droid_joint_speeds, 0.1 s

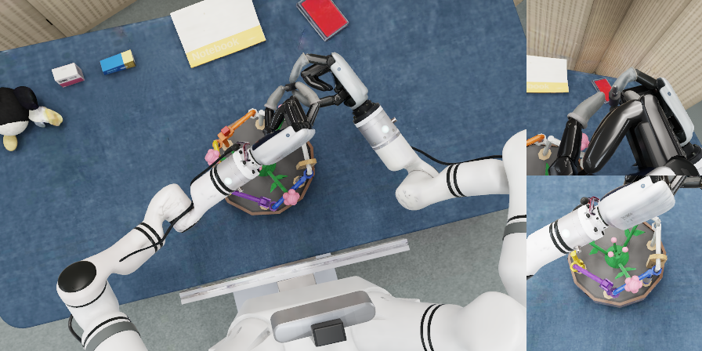R joints 48 -86 6 -91 -69 80 43, 437 -66 321, -5 96 26, 95 -3 31, 12, tips -19 104 111, -37 116 136, -30 83 79, -44 83 63, -60 81 54. L joints -45 -105 -36 -74 136 57 78, 431 -57 337, 85 -38 -36, -20 -87 44, 24, tips 17 98 120, 42 120 139, 32 81 77, 43 81 61, 56 86 48. Camera 225 42 1008, 10 -2 -99, -24 -97 0

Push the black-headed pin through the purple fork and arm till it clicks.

[0.00, 0.31, -0.25, 0.08, -0.23, -0.25, 0.26, 1.00, 0.000, 0.000, 0.000, 0.000, 0.000, 0.000, 0.000, 0.000, 0.000, 0.000, 0.000, 0.000, 0.000, 0.000, 0.000, 0.46, 0.23, 0.09, -0.85, -0.03, -0.25, 0.29, 0.70, 0.000, 0.000, 0.000, 0.000, 0.000, 0.000, 0.000, 0.000, 0.000, 0.000, 0.000, 0.000, 0.000, 0.000, 0.000]
